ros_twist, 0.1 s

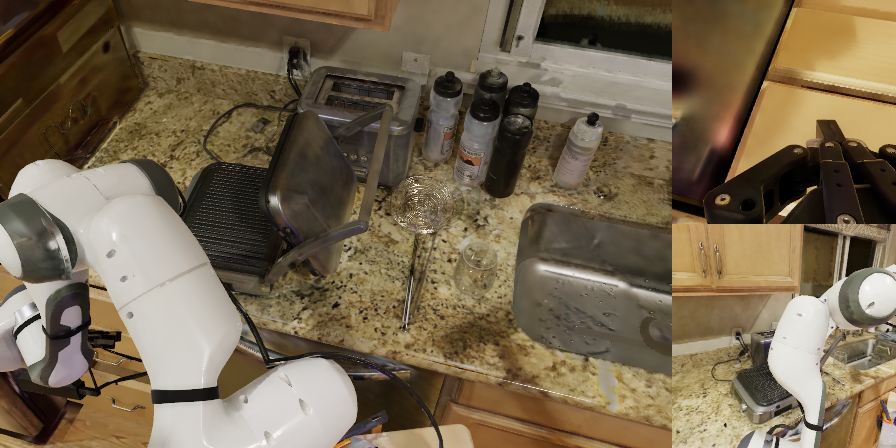R 449 328 -94, 46 -41 -79, 38 89 -24, 0. Camera -251 -59 1046, 64 -8 -77, -13 -99 0

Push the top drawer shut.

twist: {linear: {x: 0.012, y: -0.012, z: -0.143}, angular: {x: -0.10, y: -0.08, z: 0.02}}
gripper: {position: 0.000}
